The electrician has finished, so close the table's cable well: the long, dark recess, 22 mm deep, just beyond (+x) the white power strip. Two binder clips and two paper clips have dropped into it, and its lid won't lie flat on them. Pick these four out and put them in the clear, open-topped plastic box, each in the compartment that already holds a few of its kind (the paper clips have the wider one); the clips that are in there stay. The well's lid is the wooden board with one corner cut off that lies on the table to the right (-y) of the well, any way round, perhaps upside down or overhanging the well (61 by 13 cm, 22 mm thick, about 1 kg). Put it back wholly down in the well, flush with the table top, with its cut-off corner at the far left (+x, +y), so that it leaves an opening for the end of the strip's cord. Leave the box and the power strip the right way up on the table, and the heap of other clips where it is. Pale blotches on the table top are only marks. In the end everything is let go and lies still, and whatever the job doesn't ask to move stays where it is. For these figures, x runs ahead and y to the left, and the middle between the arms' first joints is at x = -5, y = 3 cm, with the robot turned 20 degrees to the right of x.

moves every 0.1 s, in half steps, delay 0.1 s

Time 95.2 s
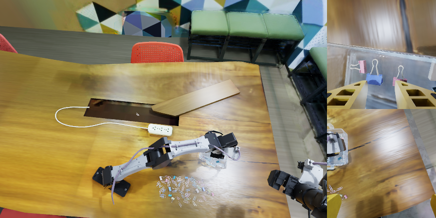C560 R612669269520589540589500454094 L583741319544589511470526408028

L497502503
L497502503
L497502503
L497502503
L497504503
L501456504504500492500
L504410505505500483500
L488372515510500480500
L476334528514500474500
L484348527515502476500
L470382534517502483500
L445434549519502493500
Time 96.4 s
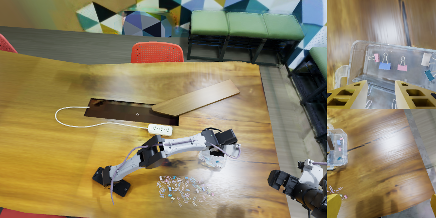C560 R612669269520589540589500454094 L580726320550585514472531409028

L421462559520500503500
L442460552517500500500
L448446550518502498500
L441442550518504498500
L427446551520504502500
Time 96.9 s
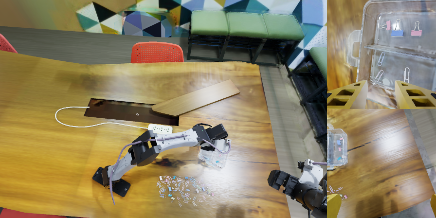C560 R612669269520589540589500454094 L568727328545587521471536411028

L448446544518504498500
L446450546519504500500
L439456549520504502500
L427458551518506504500
L444454547517504500500
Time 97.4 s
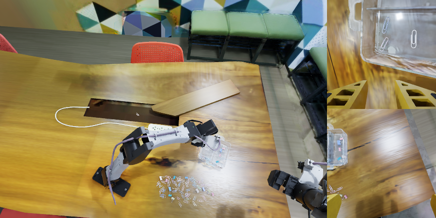C560 R612669269520589540589500454094 L555726335540588526467540415028

L444452547517504500500
L438456547518504502500
L426460549517506507500
L445458543516504503500
L443458543516504503500
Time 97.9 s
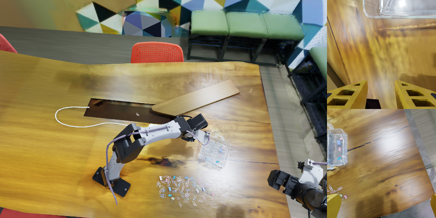C560 R612669269520589540589500454094 L542726343533589531463543417028

L435464544515506505500
L424464548515506507500
L441462542515506505500
L440464540515506505500
L434466540513506508500
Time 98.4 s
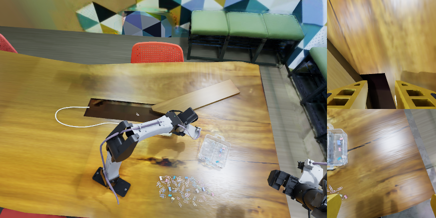C560 R612669269520589540589500454094 L530725351527590535460544419028

L422470544514506510500
L439466538513506506500
L437468539512506509500
L432470541510506511500
L420472543511508513500
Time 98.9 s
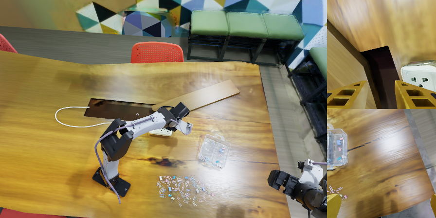C560 R612669269520589540589500454094 L518725359521590538456543422028

L435472533510506509500
L435472533510506509500
L430472535508508512500
L420474538507508514500
L435472531508506510500
